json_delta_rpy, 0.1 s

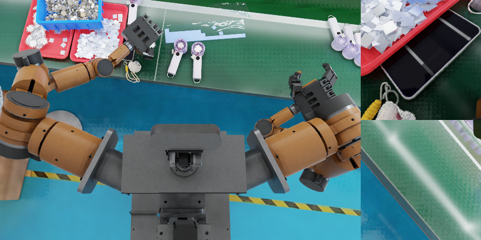R 345 -558 140, 79 -1 -61, -1 100 -3, 91, tips -95 -65 156, -133 -160 151, -109 -180 149, -37 -91 43, -19 -109 35. L 557 157 19, 11 14 -98, 99 -13 9, 63, tips -95 71 152, -112 136 153, -87 154 151, -37 90 43, -19 109 35. Camera -154 20 1358, 23 -1 -97, 0 -100 1

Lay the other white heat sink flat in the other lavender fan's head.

{"left": {"position": {"x": 0.3, "y": 0.0, "z": -0.7}, "grip": 0.41}}
